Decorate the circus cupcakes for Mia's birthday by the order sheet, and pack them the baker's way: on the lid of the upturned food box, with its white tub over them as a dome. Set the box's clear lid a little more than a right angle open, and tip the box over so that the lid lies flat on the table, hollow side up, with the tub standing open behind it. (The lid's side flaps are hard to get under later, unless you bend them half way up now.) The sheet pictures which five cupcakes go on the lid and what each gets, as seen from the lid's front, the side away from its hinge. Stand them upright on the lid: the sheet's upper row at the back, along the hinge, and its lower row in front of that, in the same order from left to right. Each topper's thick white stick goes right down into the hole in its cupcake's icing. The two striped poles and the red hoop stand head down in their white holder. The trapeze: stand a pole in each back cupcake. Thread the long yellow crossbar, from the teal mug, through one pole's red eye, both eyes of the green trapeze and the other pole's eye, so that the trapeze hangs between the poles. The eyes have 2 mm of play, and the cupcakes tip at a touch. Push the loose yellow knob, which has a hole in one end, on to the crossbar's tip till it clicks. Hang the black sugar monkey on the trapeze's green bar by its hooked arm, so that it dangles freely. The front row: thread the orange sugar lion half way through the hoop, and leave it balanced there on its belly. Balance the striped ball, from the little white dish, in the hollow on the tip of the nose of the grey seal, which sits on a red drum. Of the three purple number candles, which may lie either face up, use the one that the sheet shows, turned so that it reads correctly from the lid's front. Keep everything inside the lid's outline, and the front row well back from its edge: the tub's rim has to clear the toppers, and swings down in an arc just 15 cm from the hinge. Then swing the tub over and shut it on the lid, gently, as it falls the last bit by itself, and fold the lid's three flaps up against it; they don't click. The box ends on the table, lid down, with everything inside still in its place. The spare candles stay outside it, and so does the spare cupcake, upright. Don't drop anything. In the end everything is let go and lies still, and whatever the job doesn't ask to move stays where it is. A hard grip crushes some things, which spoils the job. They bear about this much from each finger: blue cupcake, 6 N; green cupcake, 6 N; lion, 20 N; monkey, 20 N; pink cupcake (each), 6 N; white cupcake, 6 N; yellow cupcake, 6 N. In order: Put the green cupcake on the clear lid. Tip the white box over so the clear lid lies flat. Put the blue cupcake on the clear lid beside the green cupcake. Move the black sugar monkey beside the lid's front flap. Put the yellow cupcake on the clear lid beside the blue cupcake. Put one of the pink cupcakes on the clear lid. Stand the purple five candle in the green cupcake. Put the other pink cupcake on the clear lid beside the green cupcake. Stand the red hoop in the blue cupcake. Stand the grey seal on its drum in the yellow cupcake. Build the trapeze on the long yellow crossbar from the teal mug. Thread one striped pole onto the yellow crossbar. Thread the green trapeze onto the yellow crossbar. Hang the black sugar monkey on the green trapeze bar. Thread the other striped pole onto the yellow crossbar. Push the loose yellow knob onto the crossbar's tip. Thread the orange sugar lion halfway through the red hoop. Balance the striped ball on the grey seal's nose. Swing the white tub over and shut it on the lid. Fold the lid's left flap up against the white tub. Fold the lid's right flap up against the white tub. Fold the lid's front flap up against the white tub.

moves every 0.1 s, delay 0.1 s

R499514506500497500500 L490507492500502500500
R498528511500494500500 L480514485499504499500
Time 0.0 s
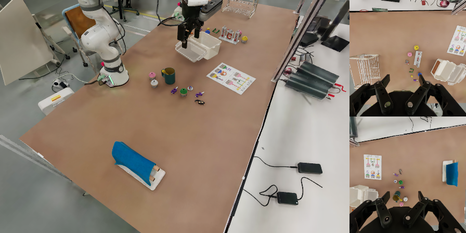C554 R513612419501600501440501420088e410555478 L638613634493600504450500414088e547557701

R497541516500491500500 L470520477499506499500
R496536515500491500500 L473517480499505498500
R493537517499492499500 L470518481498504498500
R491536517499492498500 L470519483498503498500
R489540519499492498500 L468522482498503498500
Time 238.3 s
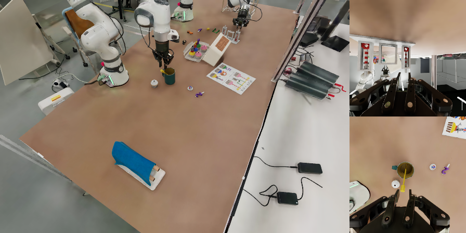C554 R477678467496600494585501448034e379555505 L627692610469517407595501468025e573588671

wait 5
R497506501500505500500 L497500491
R495511501499510500500 L496501483500501500500
R494513502500511500500 L495501480
R494517501500509499500 L495503477
R495518501499506499500 L496505479
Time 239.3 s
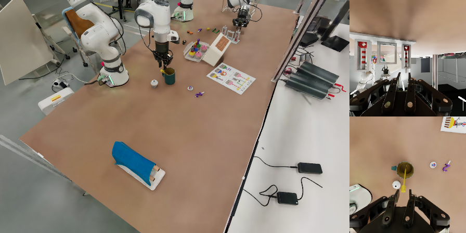C554 R476679467494600495581501441034e380555505 L625691607468516407594500467025e572588670

R497518500499504498500 L498507481
R499516500499503498500 L500508485
R500516499499502498500 L502507489
R501515498499502497500 L504507492
R502516498499501497500 L505506494
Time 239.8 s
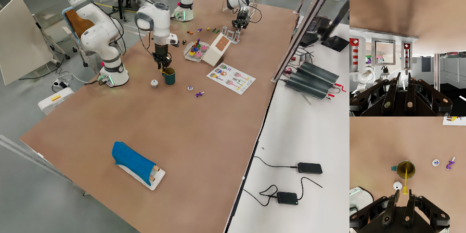C554 R474683468493600495578502438034e382554504 L623691602467515407594500467025e571589668

R501516497 L505506495
R501514497 L504507495
R501511497 L504507495
R501508497 L503506496
R501506498 L502504497
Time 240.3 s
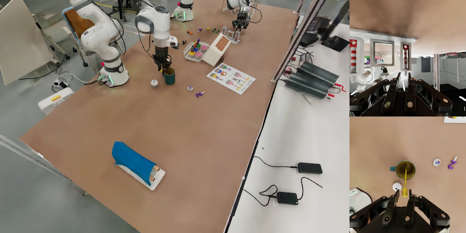C554 R474686468493600496578502437034e384554503 L624692601468517407594499467025e571589668

R501505498 L502502498
R500505499 L501501499
R500503499
hold
hold
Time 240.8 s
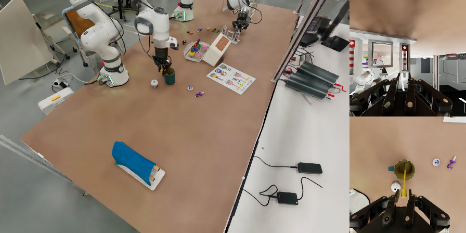C554 R474688467495600494578500437034e385554503 L624693601468517407595501467025e571589668

hold
hold
hold
R500499501500499500466 L500500500500500500476
R500499500500499500466 L500500501500500500476
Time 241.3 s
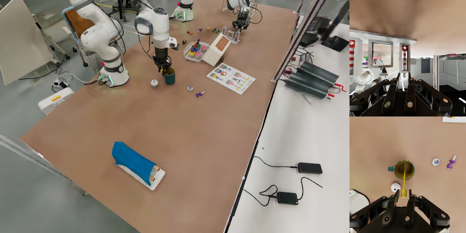C554 R475688467496600494577500437033e385554503 L624693601468517407595501467023e571589668

R500499500500499500468 L500500501500500500479
R500499500500499500479 L500500501500500500490
R500499500500499500483 L500500500500500500493
R500499500500499500483 L500500500500500500493
R500499500500499500483 L500500500500500500493
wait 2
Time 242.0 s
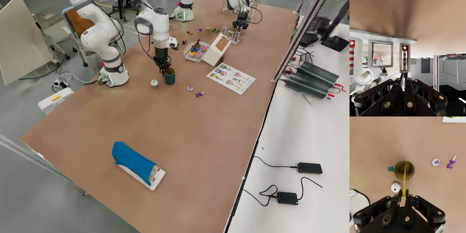C554 R475688467496600494578500437017e385554504 L624693601468517407595501467008e571589668

hold
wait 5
R498490499 L500490500
R496480497 L500481501
R495470495 L500472501
R493464494 L499465501
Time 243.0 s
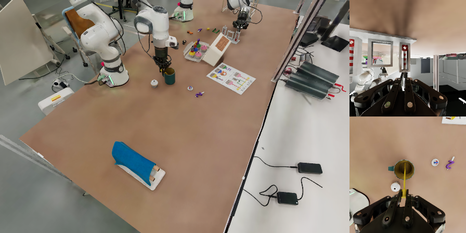C554 R474686467496600494578499438017e383554505 L624692600468517407595501468008e570588668

R493458493 L497461502
R492454494 L495460504
R492450494 L493460505
R492446493 L492461506
R503452503506500498490 L491463506
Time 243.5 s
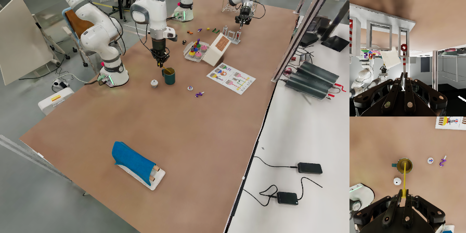C554 R473671464496600493578499438017e373557510 L626680599468516407595501468008e567583671

R515459513510500495490 L491466506
R520470518512499494490 L491472507
R526477524513499495490 L491475507e488477519
R529480526513499495490 L490477507e488478519
R533480529514499495490 L490476507
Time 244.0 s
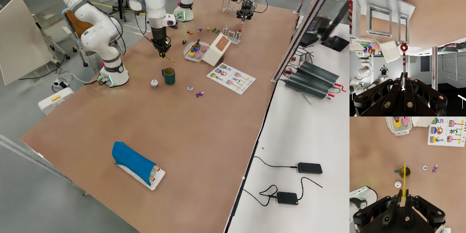C554 R478657469505600503579498438017e367559511 L627671599468516407595500468008e564577675

R526486521511499498490 L490480506
R527488521510499499490 L490480506
R530488522511499499490 L490480506
R535486527512499498490 L490478506
R528490520509499499490 L490482506
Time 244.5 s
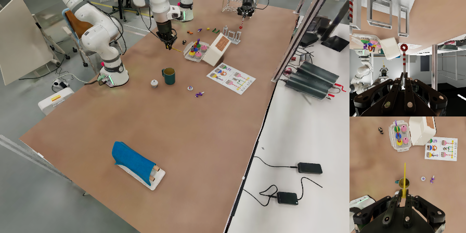C554 R488651479512598514580498439017e369558508 L627664599469516406595500468008e562573678

R530490520509499499490 L490481506
R533490521509499498490 L490481507
R538488525510499497490 L490479507
R531492518508500499490 L490483507
R534492518508500498490 L489486506499503495493
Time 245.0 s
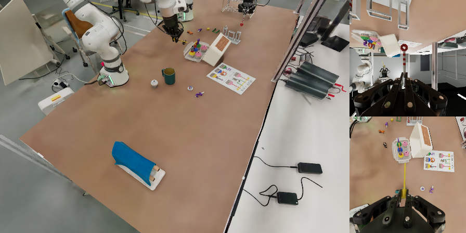C554 R498645488517596523581500441017e373556504 L627658599469516406595500468008e560570681

R537492520508500498490 L487489505497505490493
R542490524509500497490 L487491505495506486493
R535494518507500498490 L487493505496506487493
R537495519507500498490 L487493505494507486493
R540495521507501497490 L486492504493508485493
